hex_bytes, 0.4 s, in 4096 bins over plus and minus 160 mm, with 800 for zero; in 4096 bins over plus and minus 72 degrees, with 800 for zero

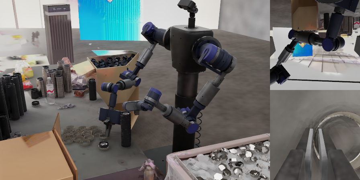R -181 940 1721, -16 92 -35, -90 2 44, 6. L -14 670 1591, -24 34 91, -97 -1 -25, 87. Camera 974, 0 34 94, 100 0 0

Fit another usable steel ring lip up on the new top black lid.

96E86B47E86D87F98FF8B800800800800800800099
